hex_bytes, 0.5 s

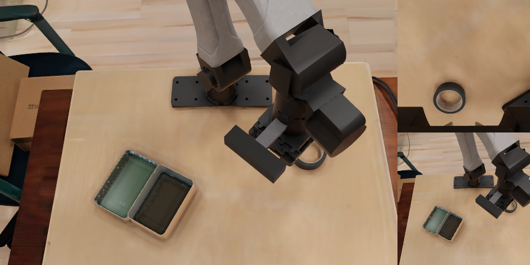R 114 663 328, -1 100 1, -73 -1 69, 33. Camera 745, -8 90 44, 100 9 0

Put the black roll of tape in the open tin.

7D87CFA2E8017FA7F290B
